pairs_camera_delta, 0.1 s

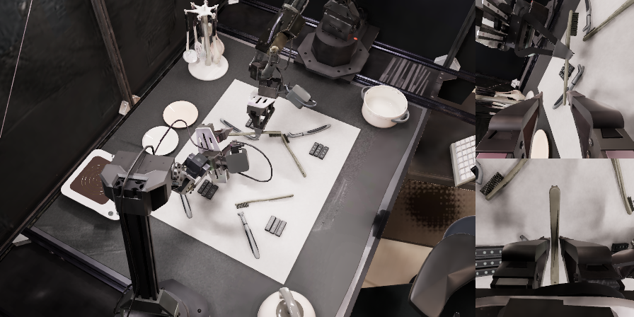R 55 -68 1157, -5 85 52, -35 47 -81, 9. L -17 -57 1135, 46 -48 74, 25 88 41, 29. Camera 989, 0 -56 -83

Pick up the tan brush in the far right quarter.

R: position x=-1 y=+2 z=-14 rotation rx=-1.4 ry=-1.1 rz=+0.2 grip=-9 | L: position x=+19 y=+8 z=+1 rotation rx=-0.3 ry=+1.4 rz=+2.0 grip=-1
